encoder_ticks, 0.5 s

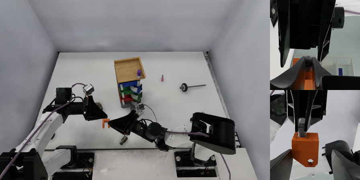R joints 72 94 23 77 9 86, 126 99 194, 46 88 10, 9 7 -99, 47. L joints -1 63 34 -27 84 -32, 158 133 211, 5 -99 -9, -4 -9 100, 9. Camera -109 9 852, 53 -2 -85, -2 -100 1
2862,3123,2312,2927,2149,3028,47,2033,2768,2436,1746,2999,1680,9

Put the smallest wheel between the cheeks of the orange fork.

2730,2865,2260,2595,1981,2874,58,2034,2770,2441,1756,3000,1686,0
